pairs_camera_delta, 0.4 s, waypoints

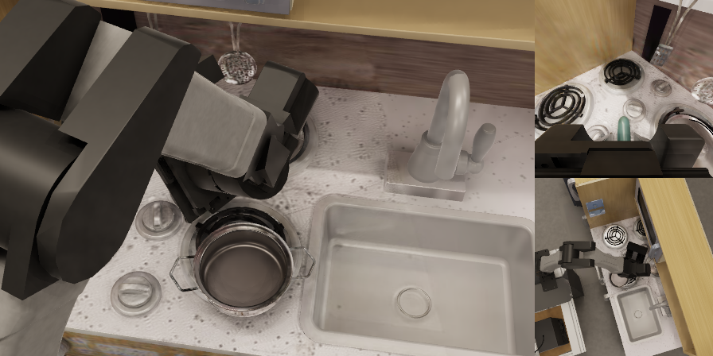R -88 13 776, -54 -7 84, 72 -56 41, 39. Camera 645, 0 -59 -80

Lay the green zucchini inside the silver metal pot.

position x=+2 y=-1 z=+2 rotation rx=+0.1 ry=+0.8 rz=+0.1 grip=+1
